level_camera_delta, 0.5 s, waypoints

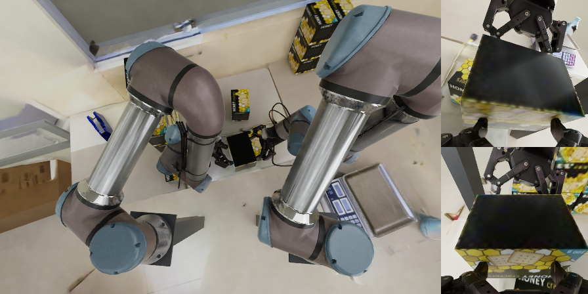R 107 936 275, -60 78 -18, -26 1 96, 88. L 5 940 244, 68 73 -9, 24 -34 -91, 88. Camera 1175, -4 96 29, 100 4 0

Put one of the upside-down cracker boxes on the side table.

R538499513500500501500 L548498514501500499500
